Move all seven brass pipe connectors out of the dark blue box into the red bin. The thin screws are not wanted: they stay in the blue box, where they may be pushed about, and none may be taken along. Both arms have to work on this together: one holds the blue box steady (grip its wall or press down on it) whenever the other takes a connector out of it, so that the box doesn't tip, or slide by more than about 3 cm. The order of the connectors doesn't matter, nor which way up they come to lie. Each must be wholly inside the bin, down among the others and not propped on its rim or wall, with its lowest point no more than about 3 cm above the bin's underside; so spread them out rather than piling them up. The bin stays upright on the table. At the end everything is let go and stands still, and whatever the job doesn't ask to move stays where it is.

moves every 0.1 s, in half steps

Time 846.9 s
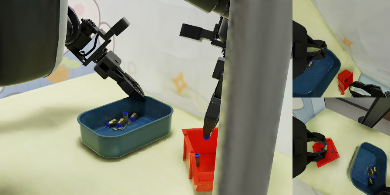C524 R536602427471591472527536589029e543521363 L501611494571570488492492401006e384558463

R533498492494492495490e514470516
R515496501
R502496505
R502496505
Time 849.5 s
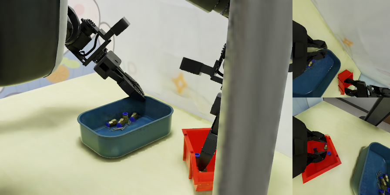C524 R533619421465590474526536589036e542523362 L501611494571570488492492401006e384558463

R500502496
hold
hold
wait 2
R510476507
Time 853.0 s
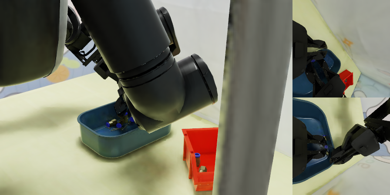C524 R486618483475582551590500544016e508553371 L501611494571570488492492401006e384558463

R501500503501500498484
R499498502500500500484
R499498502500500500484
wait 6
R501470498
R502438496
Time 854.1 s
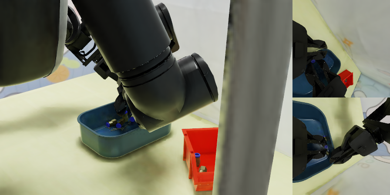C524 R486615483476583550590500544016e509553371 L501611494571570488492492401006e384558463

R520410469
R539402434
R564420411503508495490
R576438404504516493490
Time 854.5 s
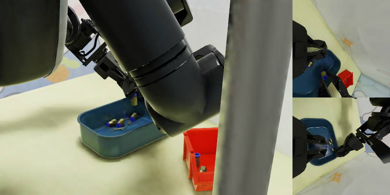C524 R495598469479583552591497541016e515550361 L501611494571570488492492401006e384558463

R590474395501528489490
R602494397499536484490
R601510394498540486490
R603512395498540486490
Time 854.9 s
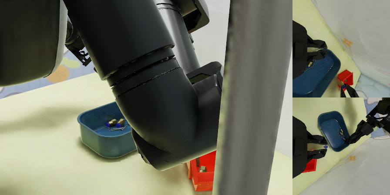C524 R517596449502584555598487516016e511549341 L501611494571570488492492401006e384558463

R601516394498540486490
R599514399498540486490
R573514420498530490490
R551510442497520492490
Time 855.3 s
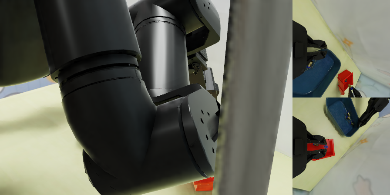C524 R534598432523583551597478493016e501548327 L501611494571570488492492401006e384558463

R523504471497510496490
R507502490
R500500500e490502497
Re490502497
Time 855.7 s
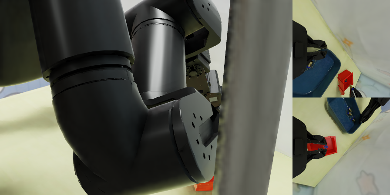C524 R537598429525583550597476490016e499548326 L501611494571570488492492401006e384558463

R496502498
hold
hold
hold
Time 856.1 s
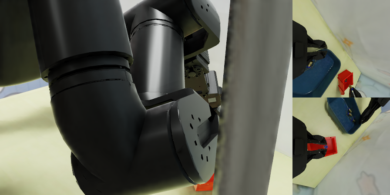C524 R536599429525583550597477490016e499548326 L501611494571570488492492401006e384558463

hold
hold
hold
R504518515491514500490
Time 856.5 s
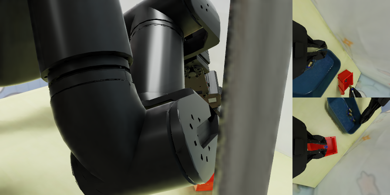C524 R537600429526584548596476488016e498549327 L501611494571570488492492401006e384558463

R508538529488526501490
R497518538491516505490
R502544532491506505490e405546594
R513572542492502503490e407536586
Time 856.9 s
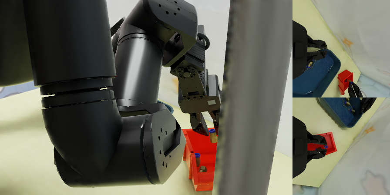C524 R540604433531585542595476479016e490557341 L501611494571570488492492401006e384558463

R506586538494500504490e426524568
R503574517495502506490
R513530506497502501514
R505510507500502500507
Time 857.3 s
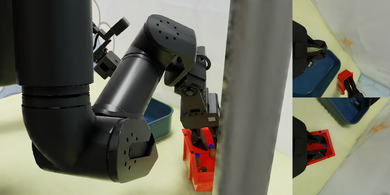C524 R542617439529587539595477481020e481560350 L501611494571570488492492401006e384558463

R502500505503500499505
hold
hold
hold
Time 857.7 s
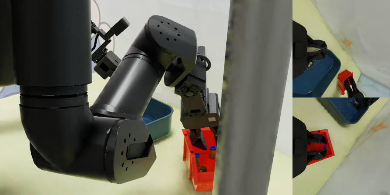C524 R542617439530587540595477480023e481560349 L501611494571570488492492401006e384558463

hold
R491476491
R482452478
R467420472500494500500
R452402470499488502500
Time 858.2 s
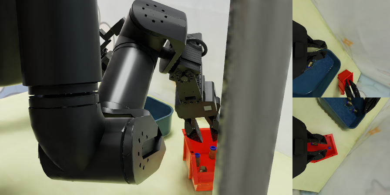C524 R537606433528588539596478482023e486559345 L501611494571570488492492401006e384558463

R443424512504464506500
R431462549504444511500
R436488558501440512515e527494500
R441496565504438511515e517500515
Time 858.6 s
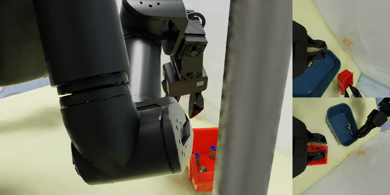C524 R522598443502588548597486521029e496556343 L501611494571570488492492401006e384558463

R440508564503442513511
R444506564501442512500
R440508568501440512500
R439512570501442512500
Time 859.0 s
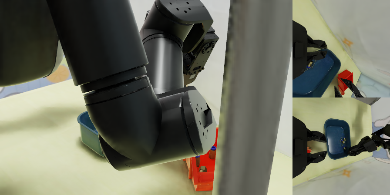C524 R508600457473586544579494561037e503555351 L501611494571570488492492401006e384558463

R434518575501444512500
R432522578501444512500
R448520561500458509500
R464516545499474506500
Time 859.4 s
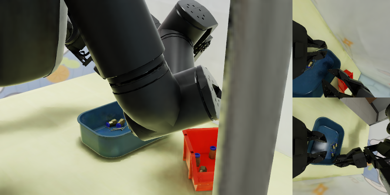C524 R495604470453582531554499584037e509554366 L501611494571570488492492401006e384558463

R482508522501488503500e520488528
R495502506e517490506
R505502498
hold
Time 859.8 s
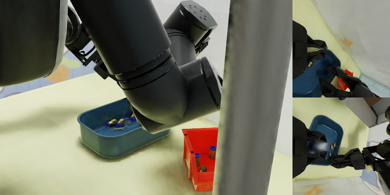C524 R493605472451582530551499586037e510553369 L501611494571570488492492401006e384558463

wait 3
R488518505
R479536512
R463554515
R461564516
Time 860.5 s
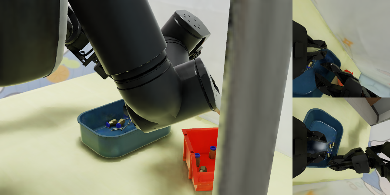C524 R490611475452582531552498586037e509553370 L501611494571570488492492401006e384558463

R465554512e494500517
R473540509e502496514
R485526508
R488522507
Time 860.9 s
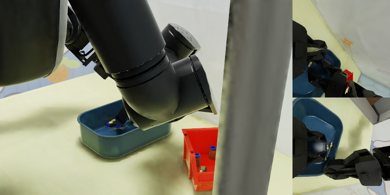C524 R484620477452582530551499586037e507554373 L501611494571570488492492401006e384558463

R491512505500500500463
R496504503500500500463
R497500501500500500471e513494504
R497500501500500500471e513494504
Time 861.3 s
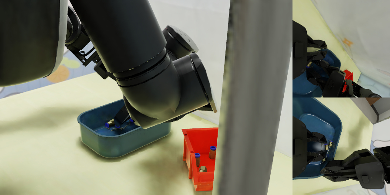C524 R483621478451582530552499586030e507553374 L501611494571570488492492401006e384558463

R503500499498498499471
hold
hold
hold
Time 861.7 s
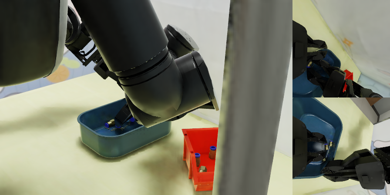C524 R484621478451582530551499586030e508553374 L501611494571570488492492401006e384558463

hold
hold
hold
hold
R501474498
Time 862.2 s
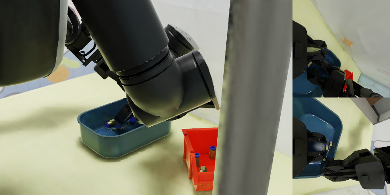C524 R484621477451582529551500586030e509553374 L501611494571570488492492401006e384558463

R501448498
R528420489
R556408472
R584416457502496496490
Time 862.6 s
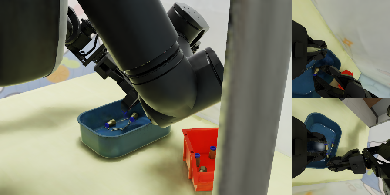C524 R491606472451582528550500587030e515550370 L501611494571570488492492401006e384558463

R588428448503488495490
R598456432501474489490
R602476423501464485490
R609498415498458481490
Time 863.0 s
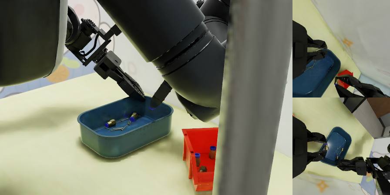C524 R509598457452586518529496596030e527542361 L501611494571570488492492401006e384558463

R608508413496454480490e563438471
R608510413496454480490e558436477
R609510411497454479490
R600510415496454480490
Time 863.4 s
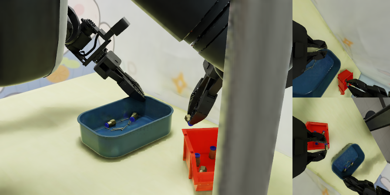C524 R530600439461592501493496600030e537531357 L501611494571570488492492401006e384558463

R593510419495456482490
R573508442497470487490
R552506459498482490490e523462498
R523502480498490495490e518472500
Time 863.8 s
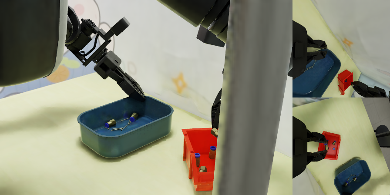C524 R543601428470595493473499596030e541525356 L501611494571570488492492401006e384558463

R511500492
hold
hold
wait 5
R502510487486510497490
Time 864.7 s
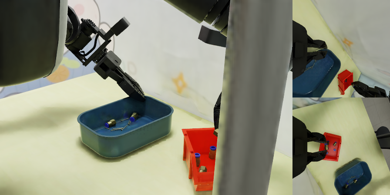C524 R543601428470595492472499596030e542524357 L501611494571570488492492401006e384558463

R503522477474520494490
R488552479482514496490
R477576480492506498490e496510504
R475570479495502502490e498504504
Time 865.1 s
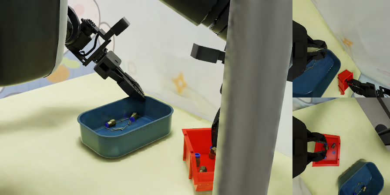C524 R541612424472594483482512598030e541526358 L501611494571570488492492401006e384558463

R486548482
R495532493
R492526494
R492518494498500499514
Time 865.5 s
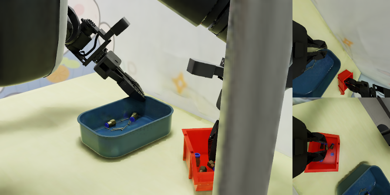C524 R540619422472594482482513597030e540527359 L501611494571570488492492401006e384558463

R494512495498500499507
R496506500500500500505
R498502499e504492500
R498502499e504492500
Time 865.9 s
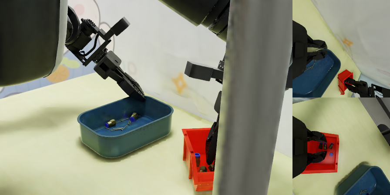C524 R539620422472594482482513597036e540527359 L501611494571570488492492401006e384558463

hold
hold
hold
hold
hold
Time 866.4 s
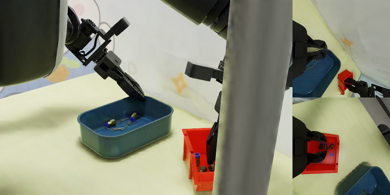C524 R539620422472594482482514597036e540526359 L501611494571570488492492401006e384558463

hold
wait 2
R508472506
R515446510
R523410525503504499500
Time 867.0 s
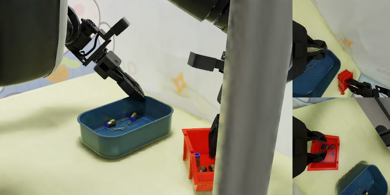C524 R541612423472594481482514597036e542524358 L501611494571570488492492401006e384558463

R525388535504508502500
R478418558509528504500
R430458575513550509500e502494474
R389488572515554514500e490514471
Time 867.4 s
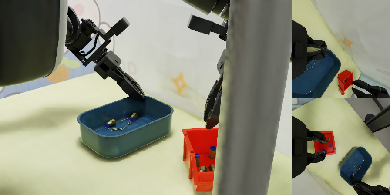C524 R536599434465594494504508600036e543521355 L501611494571570488492492401006e384558463

R388500565513554513500
R380508568513554515500
R380508572513556515500
R373510573515552514500
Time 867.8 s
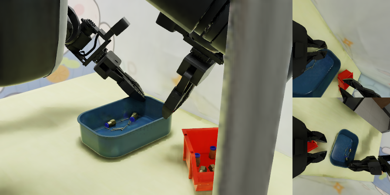C524 R512600451461589523551500586036e536531353 L501611494571570488492492401006e384558463

R373512573515550514500
R377514569511544514500e413592528
R381516566511540514500e399590533
R407514552510528512500
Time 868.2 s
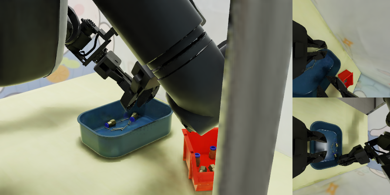C524 R490604465465584542575498566036e522546358 L501611494571570488492492401006e384558463

R433512532505518509500
R473506518501510503500
R487502505
hold
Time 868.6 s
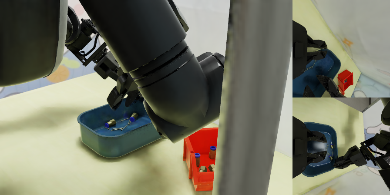C524 R484605468466582545579499561036e515550360 L501611494571570488492492401006e384558463

hold
R492520512500494500500
R483538521500486500500
R475554528500488500500
R473562531500492500500
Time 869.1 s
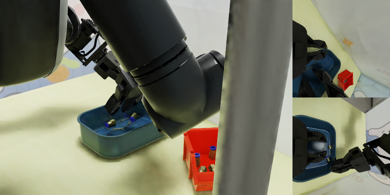C524 R481613473462582543574499567036e514551364 L501611494571570488492492401006e384558463

R475552523
R482538518
R486526515
R486524511
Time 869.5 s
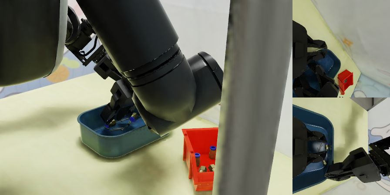C524 R478619476462582543574499568036e511552368 L501611494571570488492492401006e384558463

R492514507500500500464
R495506502500500500464
R497502501500500500472
R497502501500500500472
R497502501500500500472
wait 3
R498474499
